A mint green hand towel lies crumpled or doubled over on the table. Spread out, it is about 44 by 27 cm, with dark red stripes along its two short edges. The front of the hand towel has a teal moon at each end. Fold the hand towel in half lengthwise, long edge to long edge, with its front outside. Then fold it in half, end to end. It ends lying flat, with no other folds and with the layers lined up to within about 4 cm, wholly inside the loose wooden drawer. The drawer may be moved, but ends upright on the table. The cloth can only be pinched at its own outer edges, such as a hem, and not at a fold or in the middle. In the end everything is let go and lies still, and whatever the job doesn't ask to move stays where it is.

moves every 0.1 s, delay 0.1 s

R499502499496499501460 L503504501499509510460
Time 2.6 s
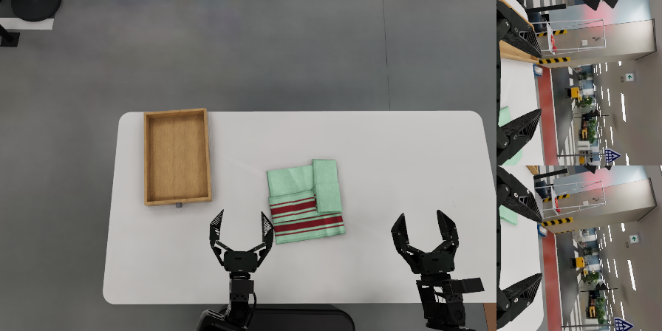C575 R605722284492500600599514508094e597715133 L496723285506498600599510494095e458715142

R499503498493499501460 L506507502498518520460
R501501497493499501460e528494496 L502506504498521524460
R500502497492498501470e536493497 L504505504499521524472
R497504497491497500486 L504506503499521524488
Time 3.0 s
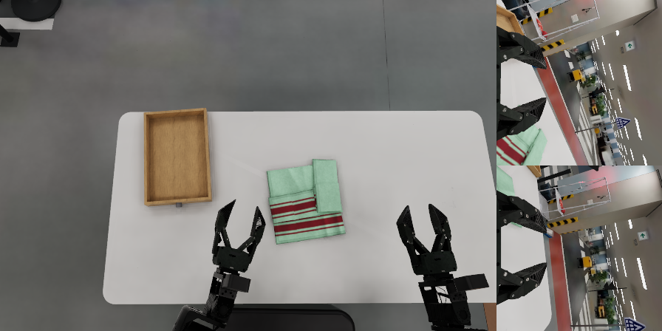C575 R605725283490511599598518508053e603714133 L499726286534507594586538466052e443710147

R497501498492498501494 L504507503498521524495
R500501498492498501500e528493503 L503506504498521524500
R501500499493498501500e532492505 L503505504499521524500
R500502498492498500500 L503507504499521524500
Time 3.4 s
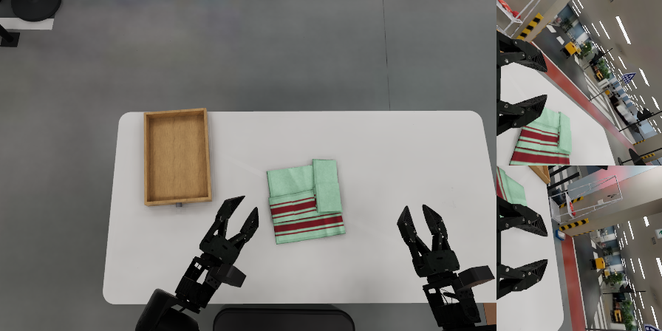C575 R604726282487523596597521509048e612712134 L501730287556525579554562443048e428702159

R499502498492498501500 L505508503499521524500
R500498499493498501500 L505507504499521524500
R501500499492499501500e516497511 L505508504498521524500
R501499499493499501500e516497513 L504507505498521524500
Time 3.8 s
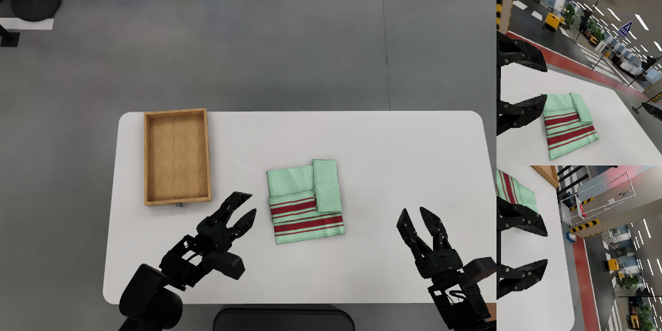C575 R602728281483535592596526508048e618711137 L504734287565549559510571430048e421694174

R501500499493498500500 L504506505499521524500
R501501499492498501500 L504506505499521523500
R501499500492498501500 L504507505499521523500
R502499501493499501500 L505507505501522521500
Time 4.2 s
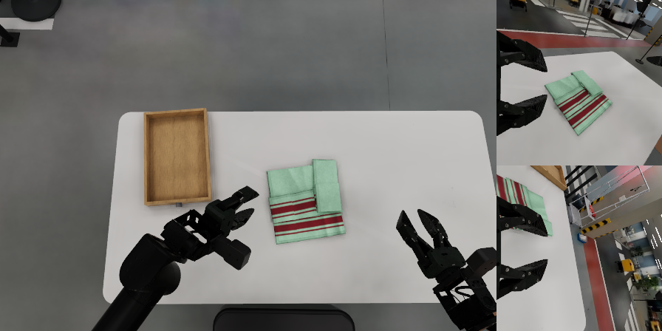C575 R602730279479546586596528508048e622711143 L506738288559572537464565433048e422690190

R502499501493499501500 L505506505503523519500
R502501500493499501488 L504508506506524515476
R502500501493499501488 L505508506509526512476
R502501500492499501490 L503511505511527510482
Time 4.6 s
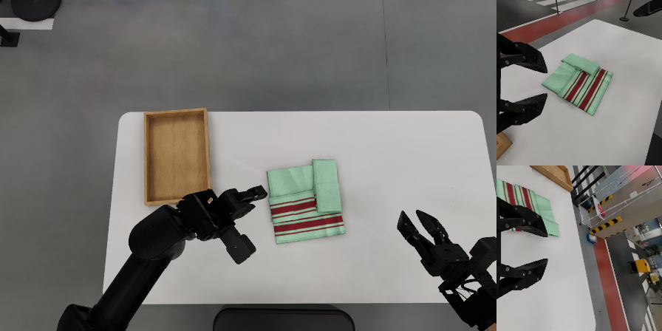C575 R601732278477555580595531506040e624712151 L508742288552582524429557459031e428687204

R502500501493499502500 L505509506512528507493
R501500501493499502500e511496519 L504510505511528507500
R500501500493499502500e516492517 L504509505511527507500
R502503499492498501500 L505508505512528507500
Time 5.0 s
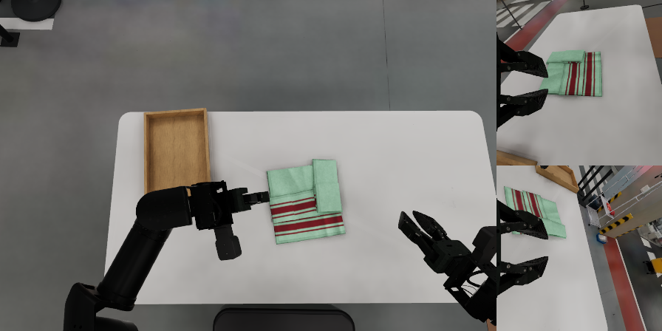C575 R601732278474562574594534505036e626712159 L511745289552583518416554496024e434683214

R501504498492498501500 L504508505512528507500
R500502500492499501500e521487515 L505507505512528507500
R499503500492499501500e528481512 L505508504512528507500
R502506498491498500500 L507508503512529508500
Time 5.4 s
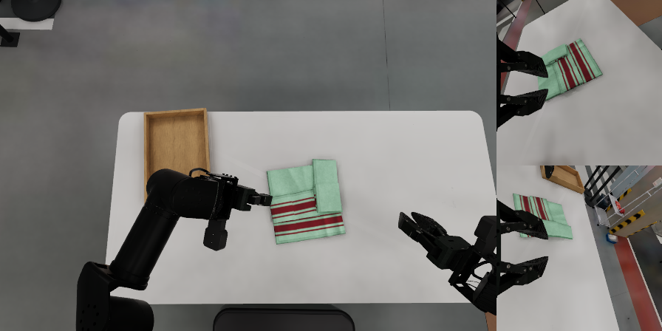C575 R600733277470570565593537502036e633707166 L512750291550586511420541545024e442676224

R501505498492498501500 L507508502512529508500
R501504499492498501500e522480512 L508508502513529507500
R500504498492498501500e525477511 L505511501513529508500
R503505497491498500500 L504512500512529508500
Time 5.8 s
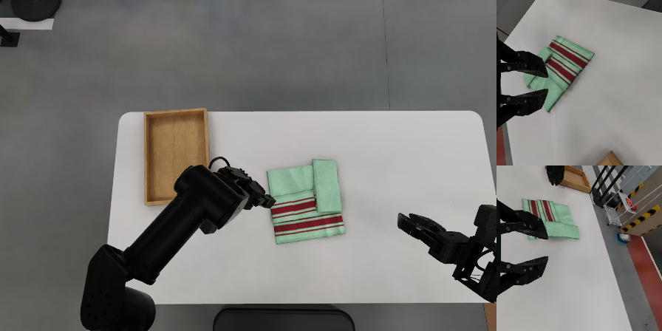C575 R600735276466576555592540500036e640701171 L515754292545589508444522580024e444671228

R501505497491498500500 L505511501512529508500
R501504499492499501500 L506511501512530508500
R500504498492499501500 L506510500512530508500
R501502499495499500500e510487508 L503507499506517505500
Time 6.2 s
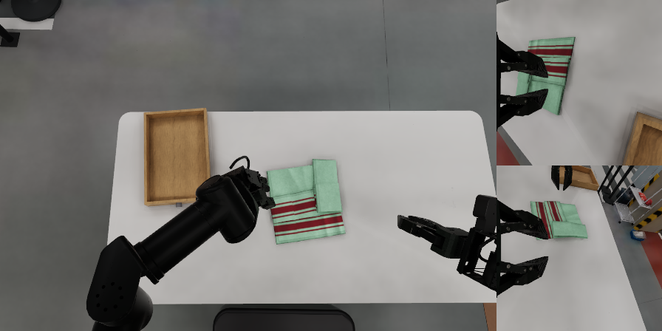C575 R599737274464582545591542497036e645695176 L517758294538592506481501598024e446667230

Re507491503 L501503498501505501500
hold
hold
hold
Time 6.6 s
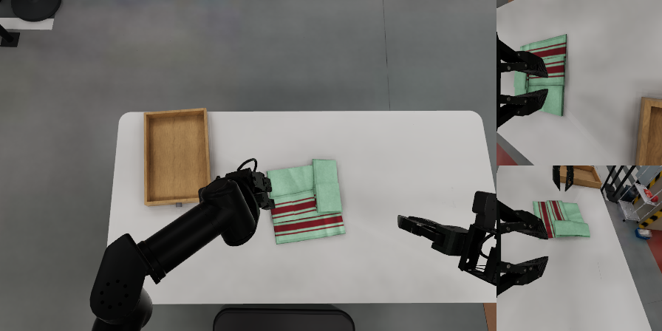C575 R600737275464583543591541497036e647693177 L517759293538592506485500599024e446666230

hold
L502507501500500500508
L504513501500500500508
L505516499500500500507
L502510500
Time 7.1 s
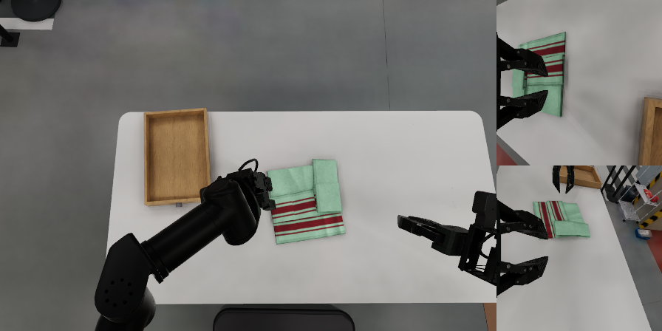C575 R600737275464582543591541497036e647693177 L519762293538592506485500599031e448668230

L502507500
L503507501
L504508500
L502508500
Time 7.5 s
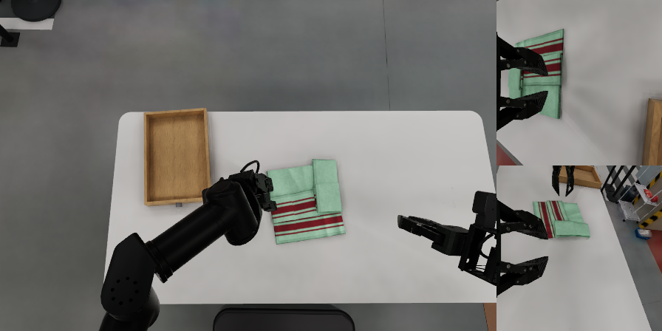C575 R600737275464582543591541497036e647692177 L519765294538592506485500599032e449669231

L503508500
L503509500
L502506500
L501503500
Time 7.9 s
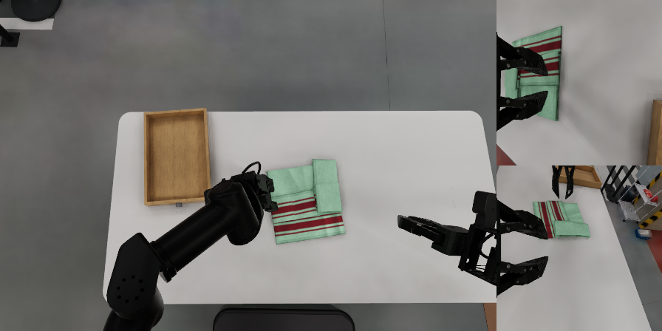C575 R600737275464582543591541497036e647692177 L520767294538592506485500599032e451671231

hold
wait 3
L500502500
L500504500
L500505500
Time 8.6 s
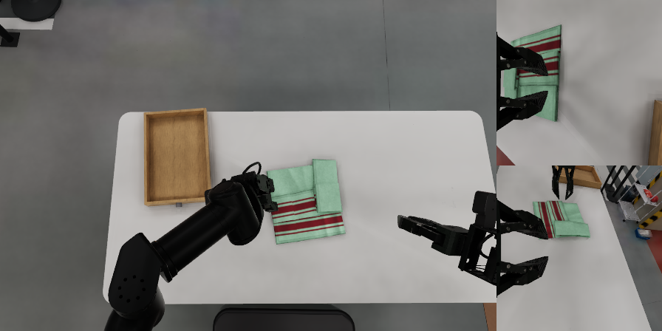C575 R600737275464582543591541497036e647692177 L520768294538592506485500599032e451671231

L500506500
L500506500
L500506499
L500505499
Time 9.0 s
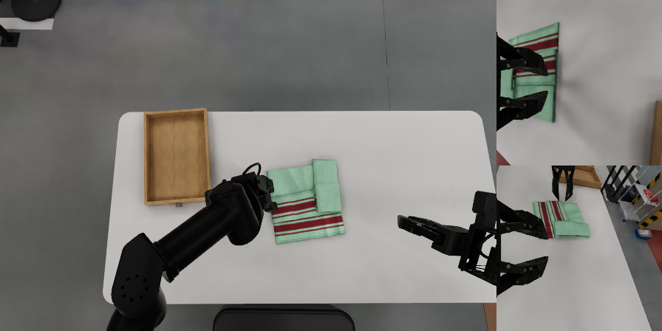C575 R600737275464582543591541497036e647692177 L520771294538592506485500599032e452672231

L500505500
L500505500
L500505500
L499506500
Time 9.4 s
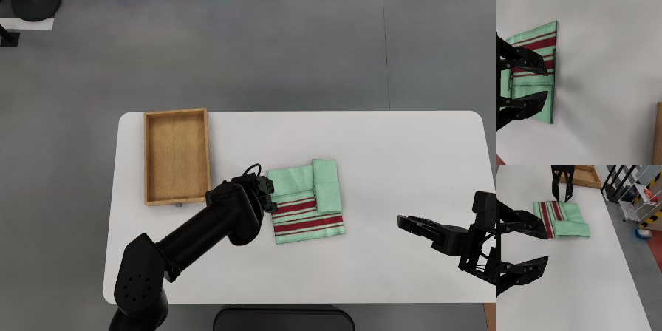C575 R600737275464582543591541497036e647692177 L520772294538592506485500599032e452673230

L500500500
L500500500
hold
hold
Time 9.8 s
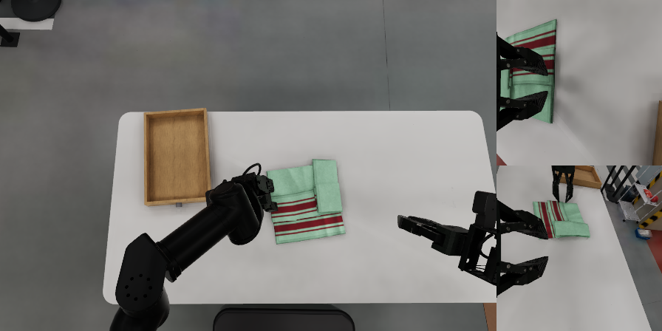C575 R600737275464582543591541497036e647692177 L520772294538592506485500599033e453673231

L500500500
L500499499
L500499499500500500467
L500499500500500500467
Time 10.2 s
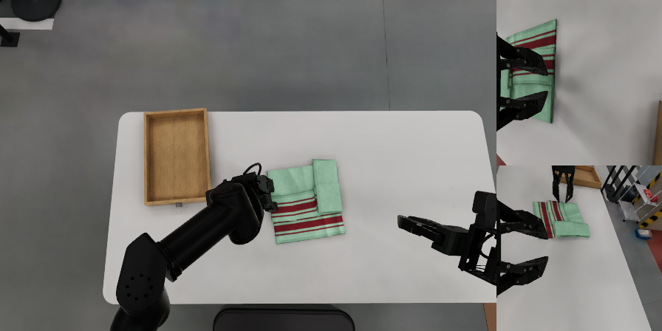C575 R600737275464582543591541497036e647692177 L521772294538592506485500599029e453673231

L499500501500500500476
L499501498500500500489
L499501498500500500489
L499501499500500500489
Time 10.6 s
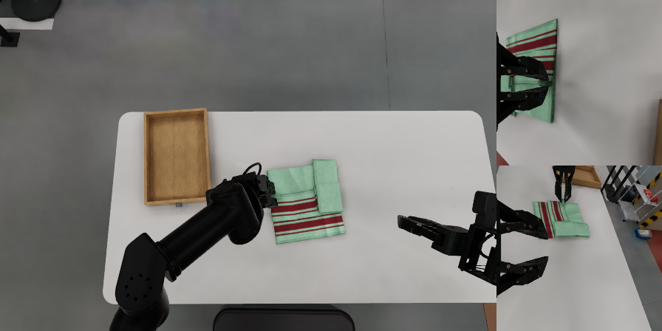C575 R600737275464582543591541497036e647692177 L521772295538592506486499599012e453673231

hold
hold
hold
hold
L503478498495493498490
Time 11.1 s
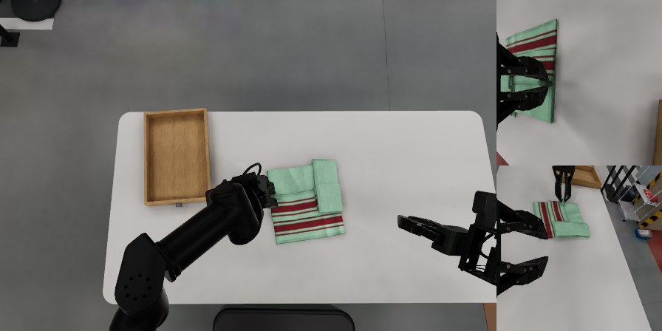C575 R600737275464582543591541497036e647692177 L521772295538592506486499599012e452672231

L506455496489487496490
L511437502489486494490
L512435504490486494490
L510438503490485495490
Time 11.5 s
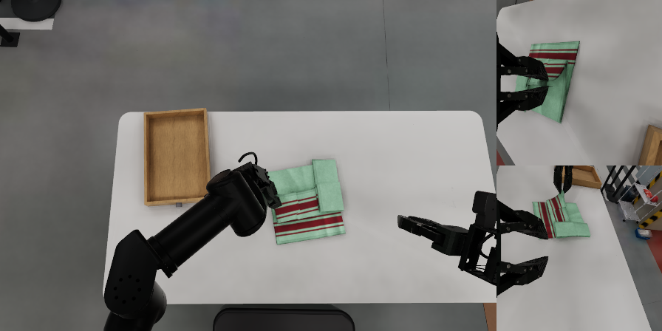C575 R600737275464582543591541497036e647692177 L522753291542591498466518592012e452666233

L511438502490485495490
Re505494498 L512437503491485494490
Re505494498 L513438502492485494490
R502501499 L515439501494485493490
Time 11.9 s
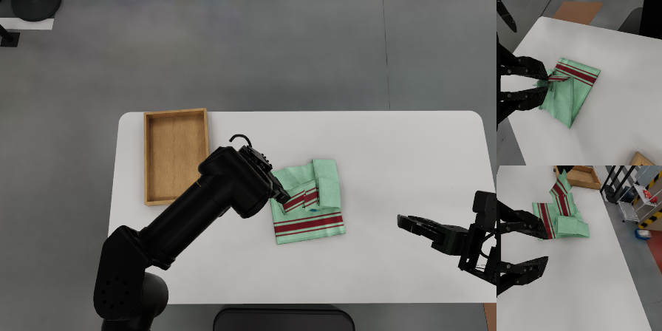C575 R600736275463582544591542497036e648692177 L525733290548587494450533580012e453659235

L519439499495485491490
L519439497495485490490e498492500
L520440496495485490490e495491500
L516439498496483491490
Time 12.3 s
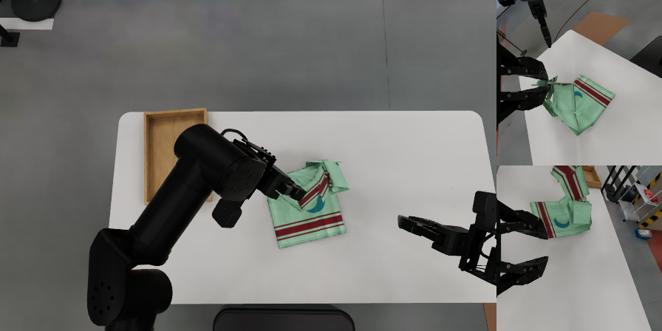C575 R600737275464582544591541497036e648691177 L533709287559581498438547563012e452656235

L516436497495482490490
L517432496494480490490e470480489
L516430494493479490490e466478486
L516433491492480491490e468481485
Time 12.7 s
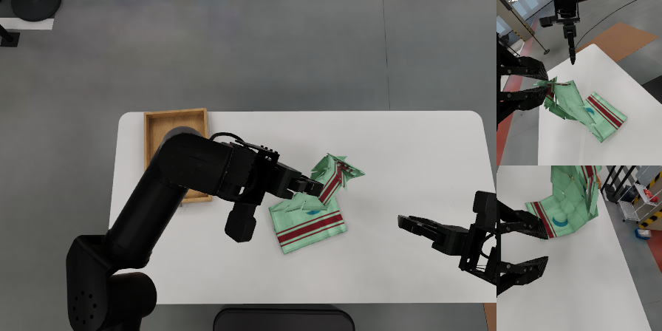C575 R600737275464582544591541497036e648691177 L539690287568573506433558548012e447652233

L515440489493483492490
L517445489496486493490
L516445490496486493490
L517442490498487493490
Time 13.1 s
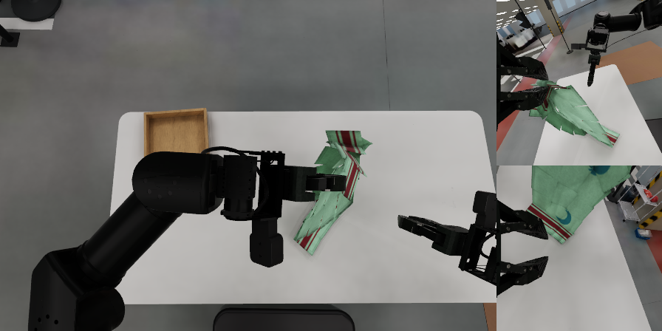C575 R600737275464582543591541497036e649691177 L545667284573567516432569523012e437646229

L518442490499487494490
L519442489500488495490
L519442489501489496490
R495502499 L509450489502492497490
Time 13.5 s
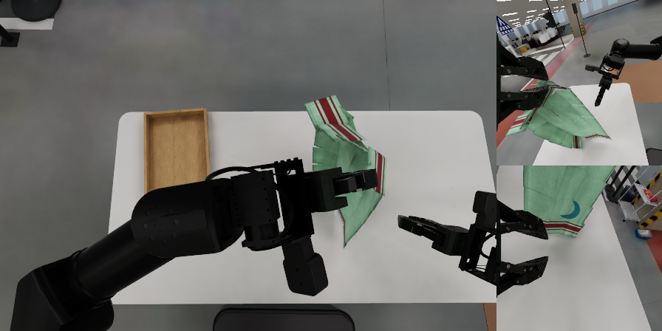C575 R600737275464582543591541497036e648691177 L552645281573562529434575506012e435641227

R491503498 L499459489502493497490e500490499
R480505495e497505497 L476480494501495498490e485503490
R472506493e494508496 L460496494
R468508490 L449510499
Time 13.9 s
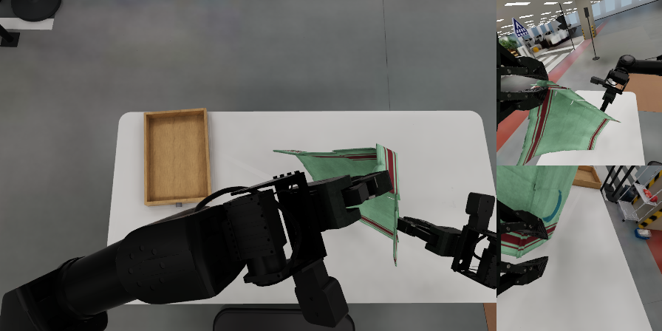C575 R594738274465583544591541497036e647693176 L545634278573559535436577502012e431639223

R467508490499499499500 L450515497
R470508492499499496500 L453523497
R471506493499499495500 L456529496
R473504495499499495500 L458534496
